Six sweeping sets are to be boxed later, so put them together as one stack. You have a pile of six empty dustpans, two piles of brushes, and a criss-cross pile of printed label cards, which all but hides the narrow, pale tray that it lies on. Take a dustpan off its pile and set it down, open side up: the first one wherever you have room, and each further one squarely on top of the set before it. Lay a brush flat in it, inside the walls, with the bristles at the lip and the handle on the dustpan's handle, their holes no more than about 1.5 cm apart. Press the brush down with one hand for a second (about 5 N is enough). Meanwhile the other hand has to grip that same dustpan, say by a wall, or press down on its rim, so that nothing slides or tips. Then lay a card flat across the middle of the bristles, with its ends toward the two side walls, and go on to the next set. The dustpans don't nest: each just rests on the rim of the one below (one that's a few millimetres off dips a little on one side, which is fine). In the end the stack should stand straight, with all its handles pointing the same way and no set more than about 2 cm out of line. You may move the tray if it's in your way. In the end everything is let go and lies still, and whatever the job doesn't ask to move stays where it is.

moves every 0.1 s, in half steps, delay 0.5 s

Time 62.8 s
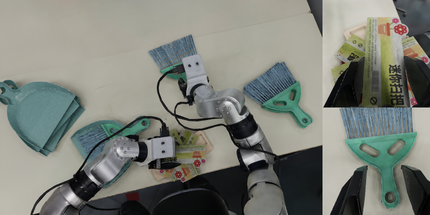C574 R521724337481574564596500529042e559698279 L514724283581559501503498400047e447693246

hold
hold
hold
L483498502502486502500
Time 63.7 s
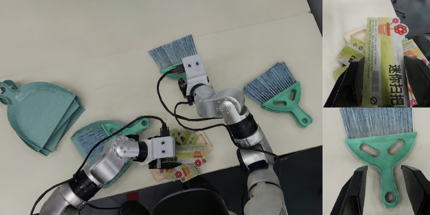C574 R521724337481574564596500529042e559698279 L514723283582558503504500400047e446693245

L450494514499454504500
L450494514499454504500
L452494514497454503500
L452496512497454503500
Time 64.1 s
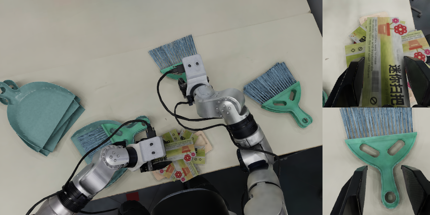C574 R521724337481574564596500529042e559698279 L505722284576561521528499404047e442691238

L452498512498452502500
L452500512498452502500
L455500511498454502500
L455500509498454502500
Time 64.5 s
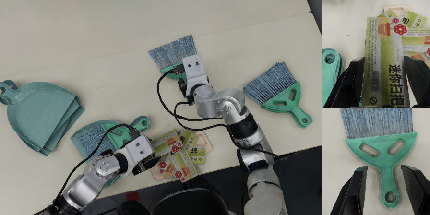C574 R521724337481574564596500529042e559698279 L497721286566563541553500415047e440691232

L456502505498454502500
L456502503498454500500
L457504501498454500500
L459506499498454500500
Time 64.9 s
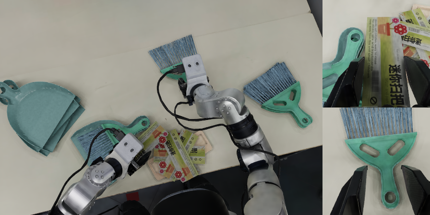C574 R521724337481574564596500529042e559698279 L489720289552563557575499433047e441693227

L462506498500454500500
L462506494500454500500
L463508492500454500500
L465506492500454500500
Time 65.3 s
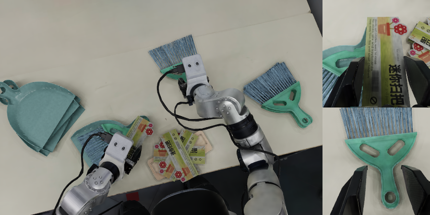C574 R521724337481574564596500529042e559698279 L482719290534563570590499457047e444696224

L467508491500454500500
L470510487500454500500
L473512484500456500500
L473512482500456500500
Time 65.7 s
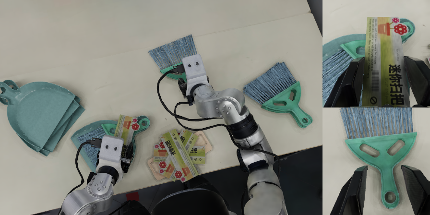C574 R521724337481574564596500529042e559698279 L476719290514562578599499483047e447701221

L472510480502456502500
L472512478502454502500
L474510476501456504500
L477510475501456504500
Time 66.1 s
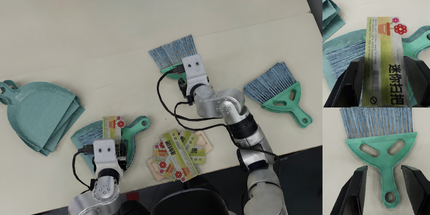C574 R521724337481574564596500529042e559698279 L470720290492560579599498512047e452705219

L483510476501462504500
L486510479502468502500
L493522484500482502500
L500534490498494502500e526504475
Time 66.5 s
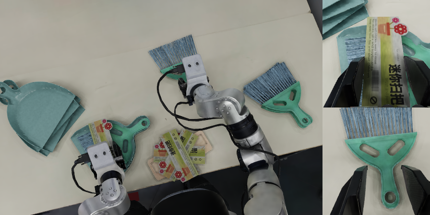C574 R521724337481574564596500529042e559698279 L465720287470558575592498539047e459709218

L506538493e522502476
L507534495
L507526495
L509522496
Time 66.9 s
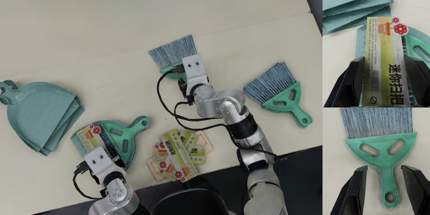C574 R521724337481574564596500529042e559698279 L462721285454556569582498557047e464712216

L511516496
L511512494
L510510494
L510510494
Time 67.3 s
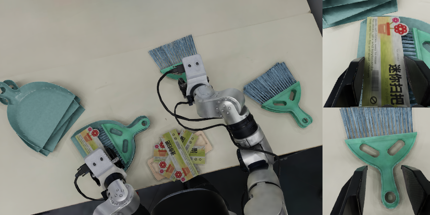C574 R521724337481574564596500529042e559698279 L461726284453556568582498558047e467712213

L510508494
L510508494
L509506496496502499514
L507504497498502500510
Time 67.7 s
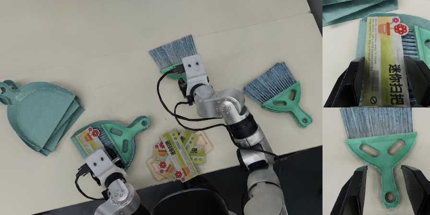C574 R521724337481574564596500529042e559698279 L461727285453556568582498558047e467712212

L503504497498500500505
hold
hold
hold
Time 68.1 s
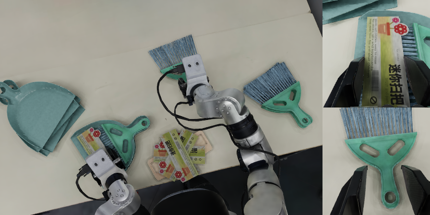C574 R521724337481574564596500529042e559698279 L462727284454557568582499557050e467712212

hold
L500490500
L500480500
L502454500
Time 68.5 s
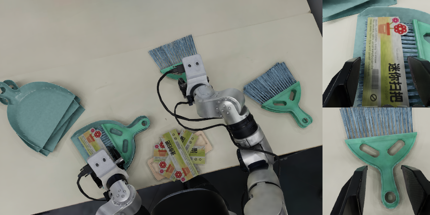C574 R521724337481574564596500529042e559698279 L462728284454557568582499557056e467712213

L502436500
L502452500
L501480496e511506515
L499498496e512504501
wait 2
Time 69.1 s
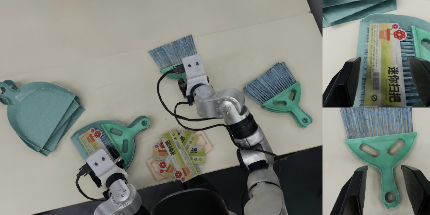C574 R521724337481574564596500529042e559698279 L462721284453557567582499558056e468713215

hold
hold
L478494508502498500495
L454490515503496503495
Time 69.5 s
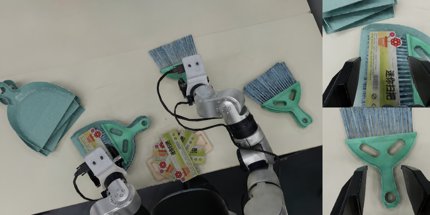C574 R521724337481574564596500529042e559698279 L462719284453557567582499558056e469714219

L431486518502492502488
L422488518500488500491
L424488518500488498495
L421490516497486497490
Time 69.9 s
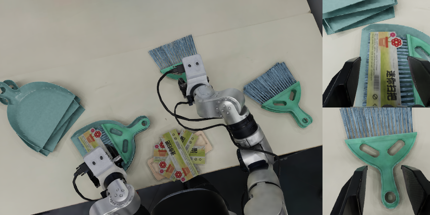C574 R521724337481574564596500529042e559698279 L461718284453557568582499558054e467713219

L417490515495484497490
L419490513495484495494
L418490511493482494493
L414488510493482492493
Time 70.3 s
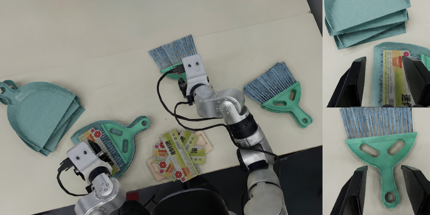C574 R521724337481574564596500529042e559698279 L450715288449555566579499561043e461711222

L418488511493482492500
L421492507492480490500
L431492508492482490500
L440494503492484490500
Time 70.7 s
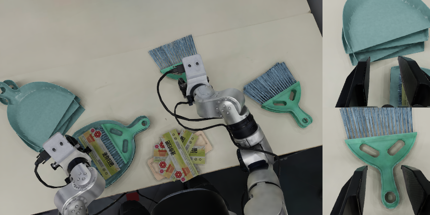C574 R521724337481574564596500529042e559698279 L437713291445557561574500567030e455707227

L449494501494486490500
L457494501495488493500
L471494500497492495500
L478494499498494498500
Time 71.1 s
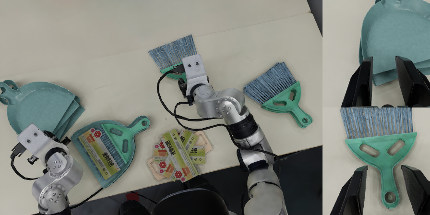C574 R521724337481574564596500529042e559698279 L424711293442562553568500574027e449702231

L477492501498494498500
L475490503498492498500
L475490501499492496500
L476492499499494496500
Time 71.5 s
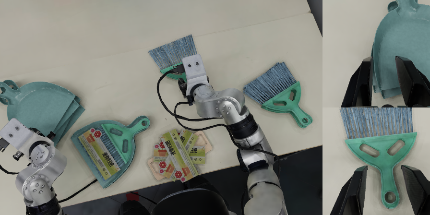C574 R521724337481574564596500529042e559698279 L418711294442566547563500578027e446699235

L477492501498494498500
L481492502
L487494501
L490494498
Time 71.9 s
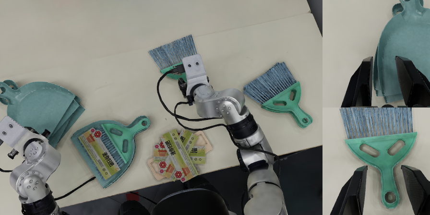C574 R521724337481574564596500529042e559698279 L415710294442568545561500579027e445697236

L490492498
L490492498
L490492498
L492494498
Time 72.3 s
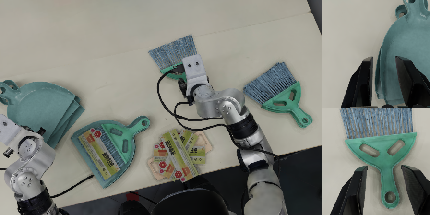C574 R521724337481574564596500529042e559698279 L414710294443570543560500580027e444695237

L496494499
L498496500
hold
hold
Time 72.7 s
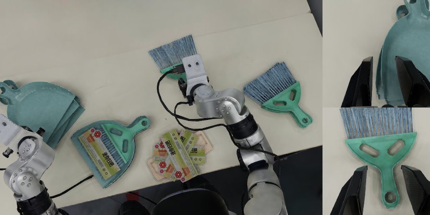C574 R521724337481574564596500529042e559698279 L413710294442569543560501580027e444695237

hold
R506512501498488500500 L502524498
R512524503497476497500 L505548497500502498500
R514536503497480495500 L505556497
